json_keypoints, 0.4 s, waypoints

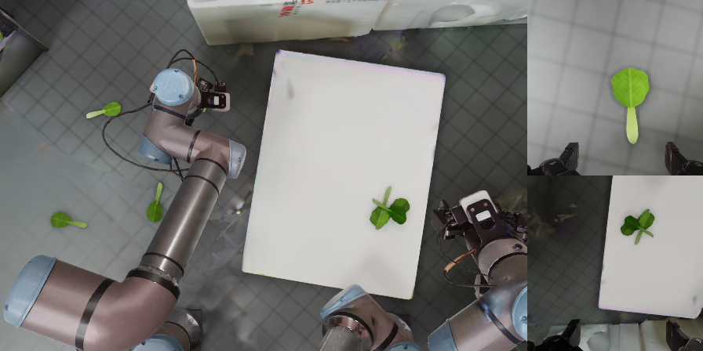R 371 -344 422, 46 -1 -89, 2 100 0, 87. L 602 222 56, 0 0 -100, 88 -48 0, 88. Camera 381 -3 1340, 4 4 -100, 2 -100 -4
{"right": {"points": [315.3, -343.3, 528.8, 369.7, -398.0, 422.4, 371.9, -290.8, 422.4]}, "left": {"points": [601.5, 222.4, 175.5, 648.8, 196.7, 55.6, 554.2, 248.0, 55.5]}}

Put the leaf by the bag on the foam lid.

{"left": {"points": [621.8, 224.3, 174.9, 669.0, 200.2, 54.5, 572.7, 248.1, 55.2]}}
